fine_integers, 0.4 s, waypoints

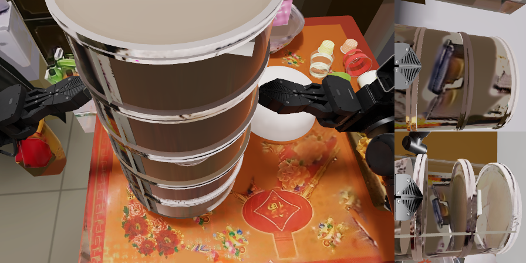R 492 -114 347, -4 96 29, 100 3 4, 0. L 529 180 350, 9 -96 28, -100 -7 6, 0. Camera 157 25 762, 54 -4 -84, -8 -100 0
49176,-11390,34717,-9493,-10334,-13317,0,52919,18036,35005,10734,-9204,13542,0

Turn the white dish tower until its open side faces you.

46946,-10404,35241,-8622,-10913,-13445,4,54588,16797,35154,10957,-8604,13303,37
